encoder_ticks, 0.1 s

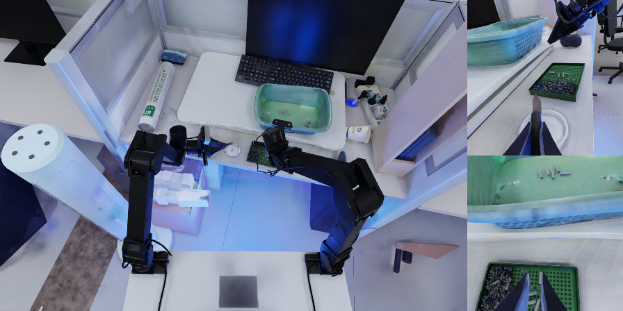R joints 30 100 57 -1 29 32, 428 -147 35, 76 -11 -64, -20 -98 -8, 13. L joints -9 134 66 52 71 22, 435 56 -8, 14 -99 -9, -99 -13 -7, 11. Camera -134 29 873, 51 -2 -86, 0 -100 2
2391,3182,2702,2038,2377,2408,13,1948,3571,2802,2642,2852,2302,11

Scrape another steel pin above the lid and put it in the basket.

2402,3220,2692,2070,2407,2421,13,1948,3571,2802,2642,2852,2302,0
